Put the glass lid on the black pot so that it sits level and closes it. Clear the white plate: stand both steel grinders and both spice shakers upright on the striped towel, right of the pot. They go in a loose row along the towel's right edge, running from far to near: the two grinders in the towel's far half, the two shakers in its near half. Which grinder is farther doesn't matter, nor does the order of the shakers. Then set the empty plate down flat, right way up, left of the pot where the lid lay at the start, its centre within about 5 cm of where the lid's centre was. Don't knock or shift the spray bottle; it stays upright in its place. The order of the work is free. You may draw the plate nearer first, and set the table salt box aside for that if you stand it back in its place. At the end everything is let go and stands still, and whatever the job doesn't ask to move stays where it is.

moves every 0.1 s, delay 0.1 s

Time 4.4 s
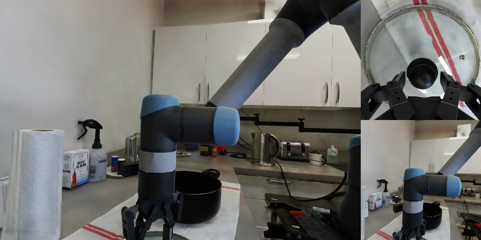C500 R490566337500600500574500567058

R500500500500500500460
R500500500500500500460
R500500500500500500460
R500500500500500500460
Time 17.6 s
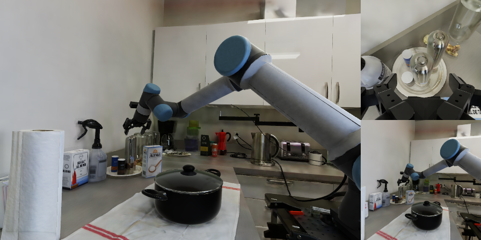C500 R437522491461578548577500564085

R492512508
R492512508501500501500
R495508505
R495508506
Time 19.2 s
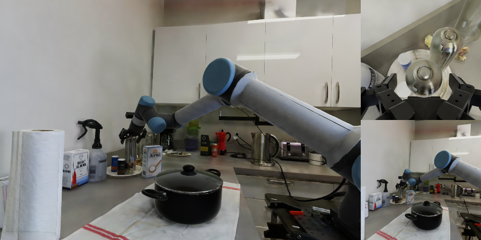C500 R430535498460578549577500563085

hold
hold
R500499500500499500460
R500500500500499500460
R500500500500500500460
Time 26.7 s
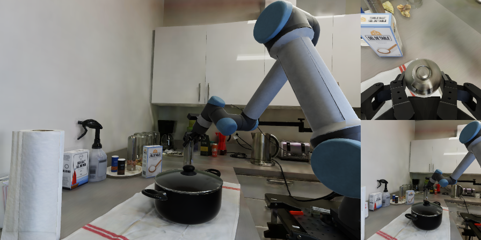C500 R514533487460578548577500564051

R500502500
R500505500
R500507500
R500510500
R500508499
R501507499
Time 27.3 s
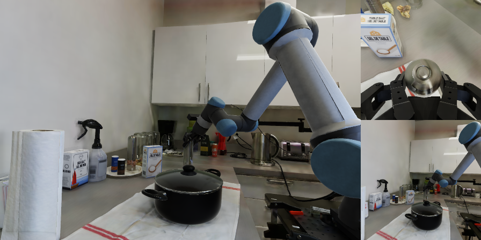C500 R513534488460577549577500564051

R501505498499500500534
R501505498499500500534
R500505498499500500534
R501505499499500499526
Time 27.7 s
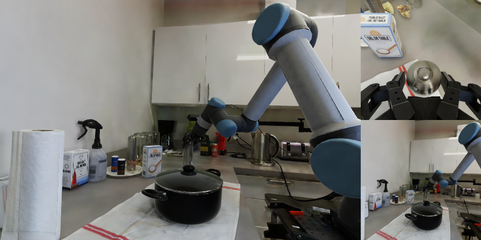C500 R513534488459577549577500564065

R501504499499500499514
R501503499
hold
hold
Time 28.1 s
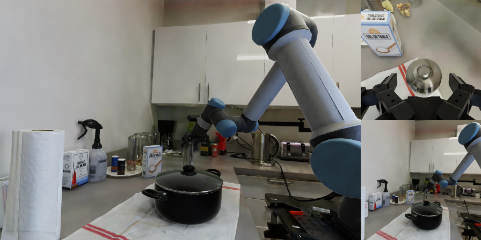C500 R514535487460578548577500564084

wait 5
R500494499
R501488499
R501483498
R501481499
R500485500
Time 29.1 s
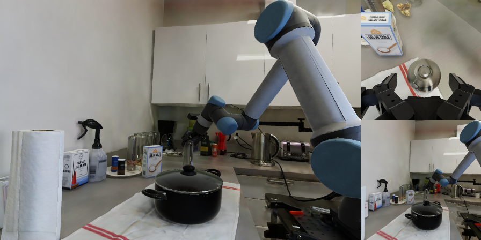C500 R514532487460579548577500564084

R500484500
R500483500
R501478500
R501478500
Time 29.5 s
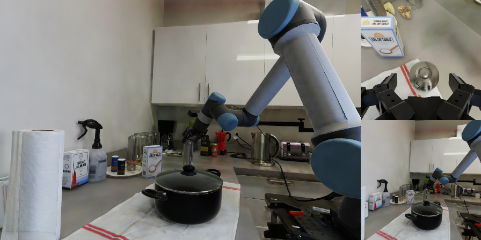C500 R514528486460579547577500564084

R501483500
R500483501
R501482501
R501480500
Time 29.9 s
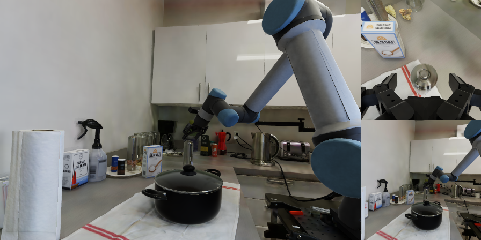C500 R515524486461579547577500564084

R501486500
R500491501
R500494502
R500494502
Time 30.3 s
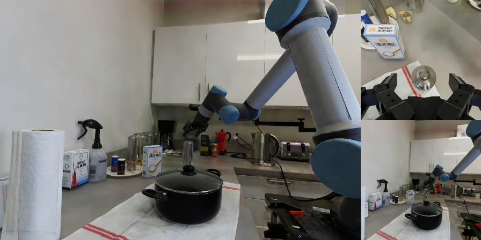C500 R515521485460579547577500564084

R500495501
R500497501
hold
hold
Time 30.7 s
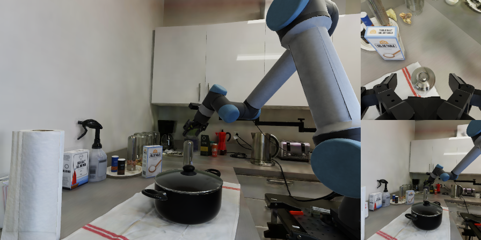C500 R515519486460578548577500564084

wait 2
R497500502
R489499507
R478498516
R466498523500498500500
R455498529
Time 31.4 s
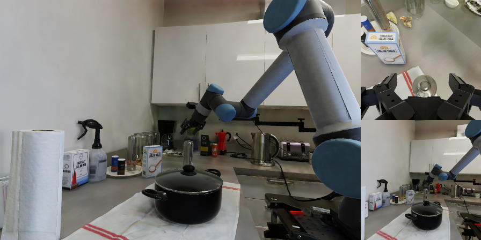C500 R510518490460578548577500564084

R445498531499497500500
R436500532499497500500
R430502530499496499500
R426504527499496499500
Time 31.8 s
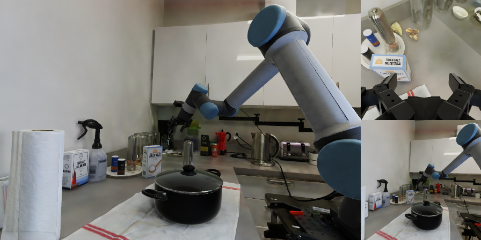C500 R491516501458578547574500567084

R425505522499496499500
R426508517499496500500
R428510511500496499500
R432512505500497499500
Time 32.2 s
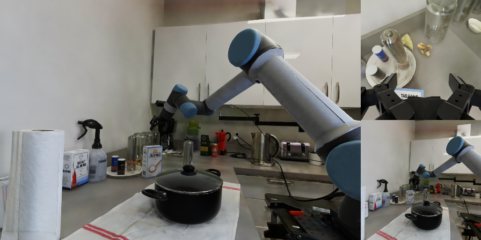C500 R464516510456578544571500571084

R438512500500497499500
R447513497
R456512495499498500500
R467511495
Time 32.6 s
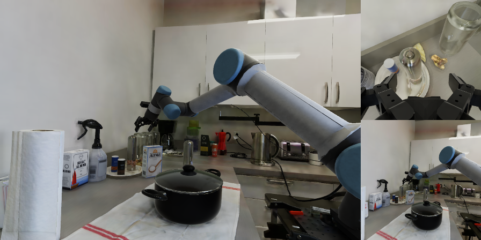C500 R443518511454578543568500573084

R479509495
R491508497
R497507497
R499507498
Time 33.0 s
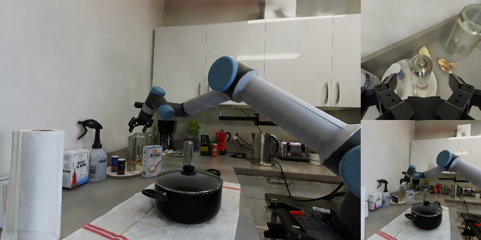C500 R436519510454578542568500573084

R499507498
R499507498
R499505499
R499503499
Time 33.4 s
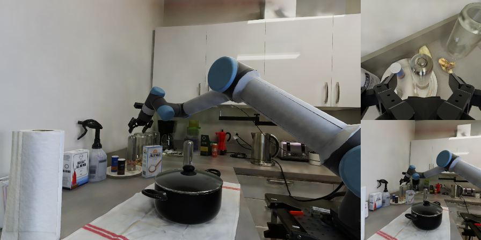C500 R436520510454578542568500573084

R499502499
hold
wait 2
R497505502
R495510505
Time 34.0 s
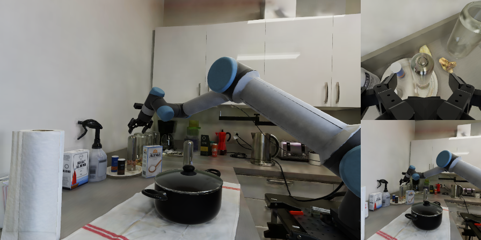C500 R436521510454578542568500573084

R493513507
R492513506501499500500
R492512506
R492512506
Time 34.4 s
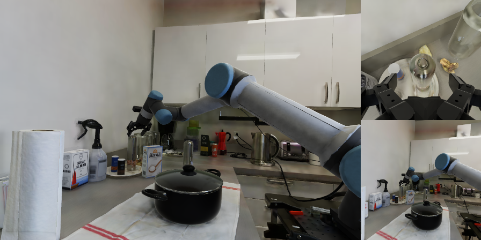C500 R433526512454578542568500574084

R493511507
R493510507
R493509506
R494508505
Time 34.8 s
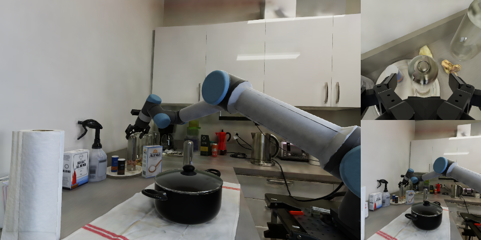C500 R431530514454578542567500574084

R495507505
R495506505
R495505504
R496505503
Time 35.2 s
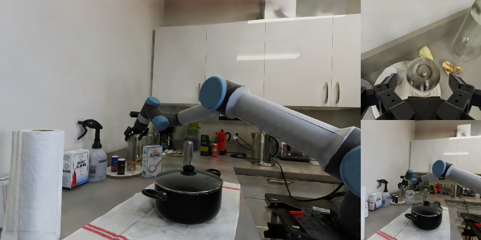C500 R429533516454578542567500574084

R497504503
R497503503
R498501502
hold
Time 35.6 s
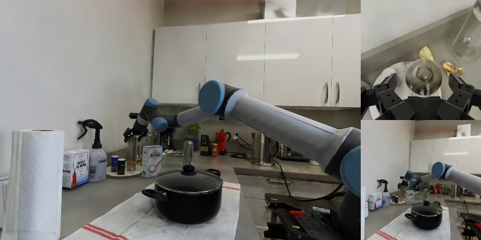C500 R428535517454578542567500574084

hold
hold
R500499500500500500460
R500499500500500500460
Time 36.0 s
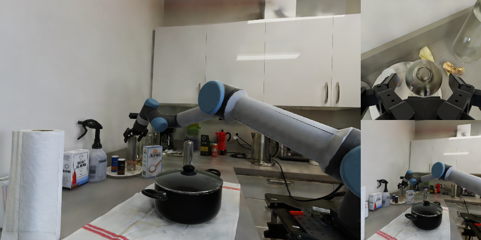C500 R428535517454578542567500574083

R500499500500500500460
R500499500500500500460
R500499500500500500460
R500499500500500500460
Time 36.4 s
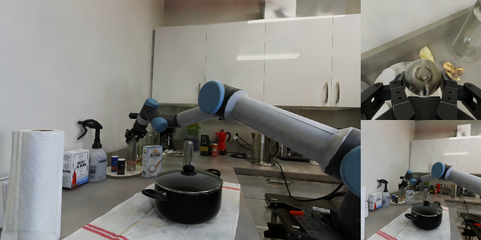C500 R428535517454578542567500574051

R500499500500500501460
R500499500500500501460
hold
hold
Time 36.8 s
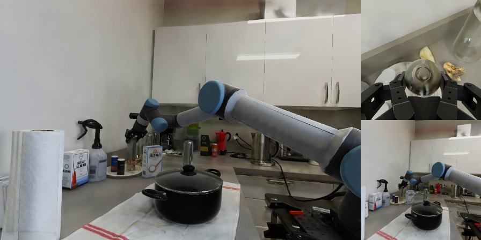C500 R428535517453578542567500574051

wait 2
R500493500
R500487500
R500482501
R500483501
R500487501
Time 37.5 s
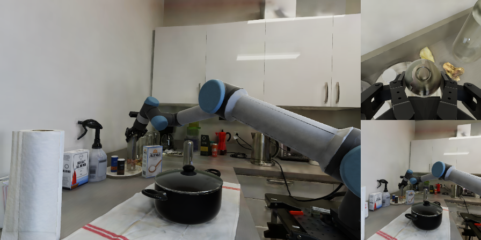C500 R428532516454578542567500574051

R500491501
R500493501
R500494501
R500494501
R500494501
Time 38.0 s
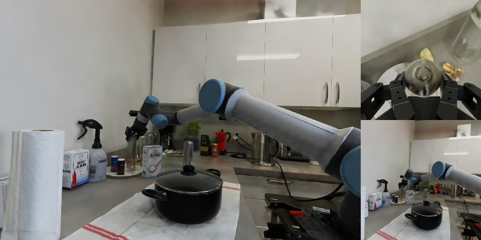C500 R428531516454578542567500574051

R500495501
R500497501
hold
hold
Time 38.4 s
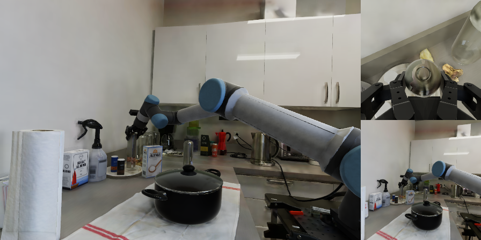C500 R428530517453578542567500574051

hold
R503493501
R512476500501499500490
R525453499502498500490
R540432495503496500490
R553419488503496501490
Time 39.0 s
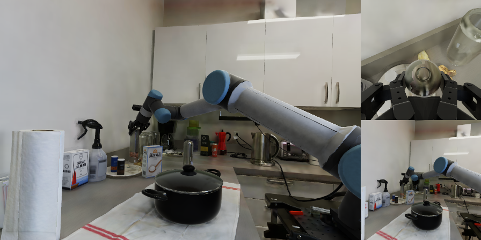C500 R433519516453577543566499575051

R565412479504495501490
R572412469504495501490
R576418461505494501490
R576430454505495501490
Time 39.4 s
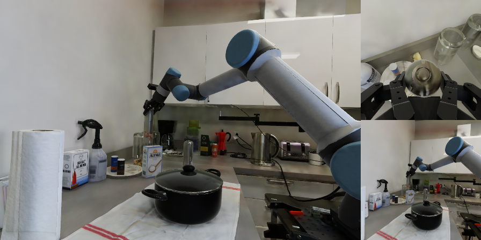C500 R457488508449574543561496579051

R571444452505495501490
R561459454504496500490
R547473462503497500490
R530486475
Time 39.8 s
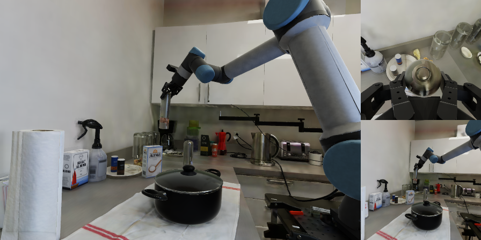C500 R481467491446571545557492582051

R513495489
R503501498
R499504500
R499504500
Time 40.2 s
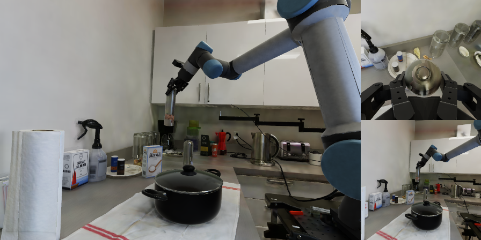C500 R486464487445570545556491582051

R499504500
R500503500
R500503500
R500503500
R499502500
hold
R500523506499498499490
R503574518497493497490
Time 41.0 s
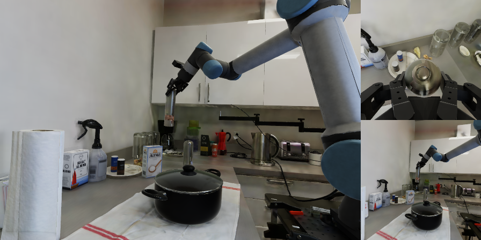C500 R486465487445571545556491582051

R510637526493488496490
R509608519494491497490
R516617511493491498490
R520611503494491499490
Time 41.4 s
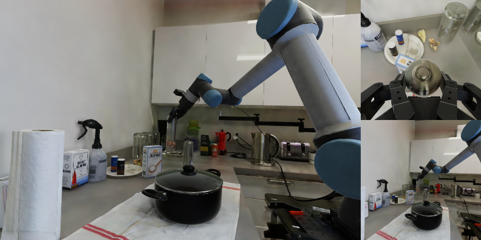C500 R489502494444576534546495589051

R524617500493490499490
R513554498497495500490
R504513500
hold
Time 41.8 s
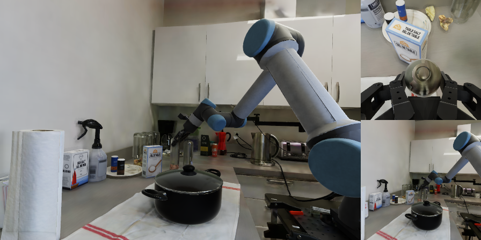C500 R495533494442578523538500593051

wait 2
R500502501
R500504501
R500507500
R500507500
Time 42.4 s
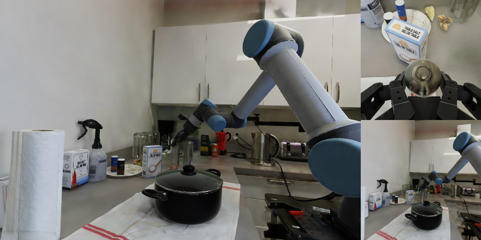C500 R495534494442578524538500593051

R500506500
R500503500
R500501500500500500534
R500501500500500500534
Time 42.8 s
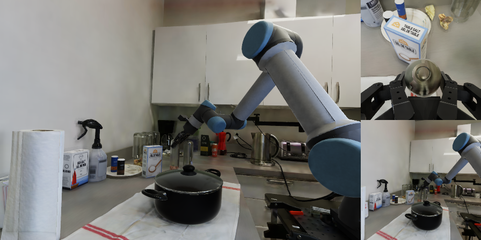C500 R495535494442578524538500593051

R500501500500500500534
R500501500500500500526
R500501500500500500514
hold
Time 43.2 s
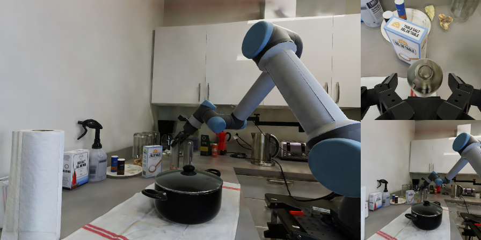C500 R495535494442578524538500593084

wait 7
R501494499
R502488499
R502483499
R502481500
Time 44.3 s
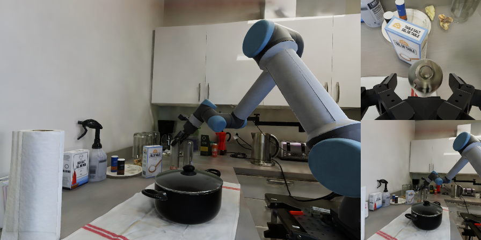C500 R495534494442578524538500593085

R502485501
R502484501
R502482501
R502478500
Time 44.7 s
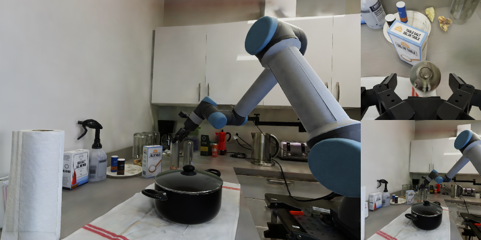C500 R496530493442578523538500593085

R502477501
R501483501
R502482502501500500477
R502481501501500500477
